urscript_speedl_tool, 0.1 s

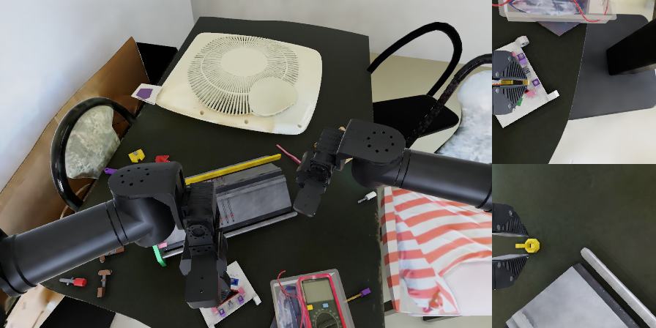R 186 692 409, 12 96 24, -89 0 45, 24. L -61 643 115, 10 95 -29, -99 8 -6, 5. Camera 750, 0 82 58, 100 0 0

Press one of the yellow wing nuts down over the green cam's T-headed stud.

speedl(in_tool([0.000, 0.000, 0.000, 0.00, 0.00, 0.00]), a=5) # right
rq_move(198) # right
speedl(in_tool([-0.044, 0.054, 0.045, -0.37, -0.06, 0.60]), a=5) # left
rq_move(255) # left
